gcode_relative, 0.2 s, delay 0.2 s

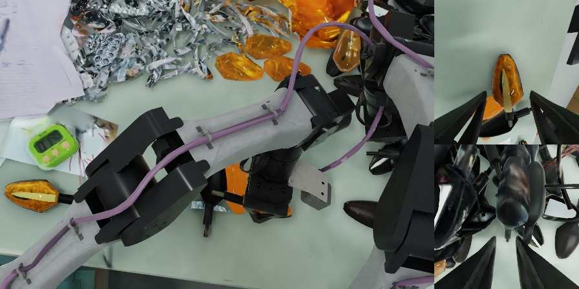R 382 -323 64, 5 -41 -91, -100 -8 -2, 30. L 230 -121 38, -30 2 -95, -95 8 30, 69. Camera 4 -3 839, 36 -4 -93, 13 -99 9

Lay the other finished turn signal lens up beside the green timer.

T1 G91 G1 X0.0 Y0.0 Z0.0 A0.0 B0.0 C0.0 S30.4
T2 G91 G1 X0.0 Y-0.3 Z0.3 A0.0 B0.0 C0.0 S68.7
